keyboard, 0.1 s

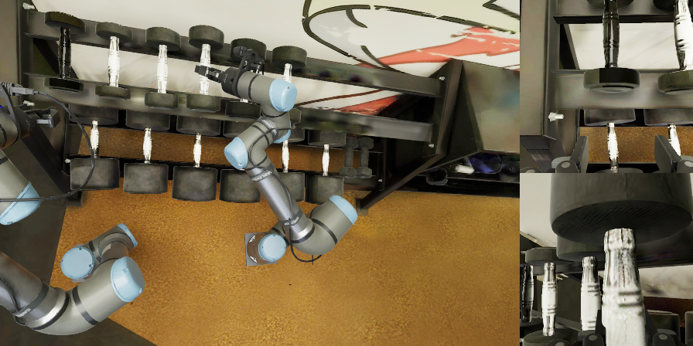R 12 781 545, -67 53 52, 71 65 27, 29. L -384 767 353, 0 76 65, 100 0 1, 59. Camera 1530, 23 93 28, 97 -24 0

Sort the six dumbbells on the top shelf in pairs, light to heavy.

R> a3 f6 w2 x11 L> x1
